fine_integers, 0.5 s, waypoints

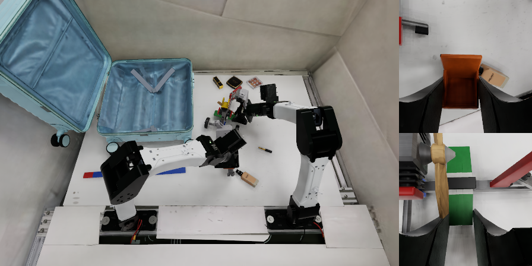R 451 -125 34, 28 82 -51, 94 -33 0, 32. L 200 -78 74, 38 -36 -85, -13 -93 34, 44. Camera -115 39 850, 51 0 -86, -1 -100 -1
45090,-12497,3388,-18889,-13380,-10796,3178,20043,-7761,7387,27119,-750,5787,4395

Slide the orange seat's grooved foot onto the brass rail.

45097,-12521,3364,-18923,-13374,-10787,2136,25882,-8165,10490,24375,-2921,11818,0
